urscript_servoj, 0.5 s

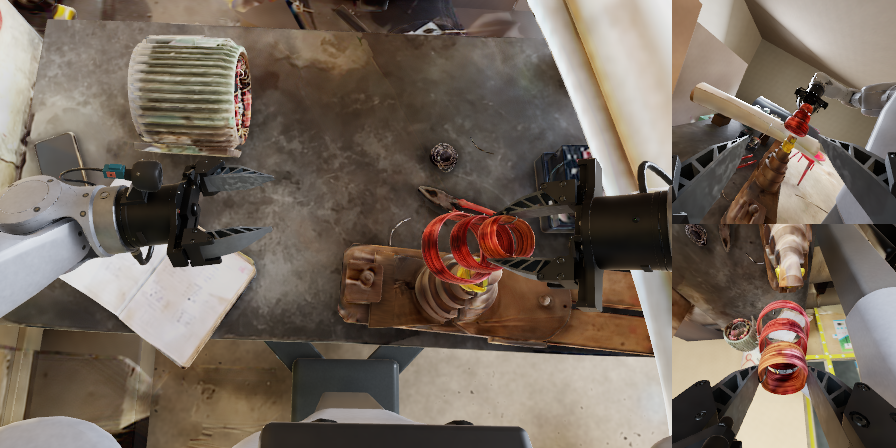R joints -34 17 25 -136 -118 -13 -54, 236 -140 374, 7 78 -62, -99 12 4, 43. L joints 39 -8 3 -108 -90 -15 -60, 278 108 329, 12 -99 5, -86 -8 50, 82. Camera 110 25 904, 25 0 -97, 2 -100 0
servoj([-0.5995, 0.2968, 0.4427, -2.3716, -2.0578, -0.2341, -0.9353]) # right
rq_move(123) # right
servoj([0.6866, -0.1375, 0.0592, -1.8815, -1.5708, -0.2593, -1.0550]) # left
rq_move(3) # left

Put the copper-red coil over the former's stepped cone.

servoj([-0.5180, 0.3733, 0.3488, -2.3946, -2.1197, -0.1705, -0.9797]) # right
rq_move(135) # right
rq_move(0) # left
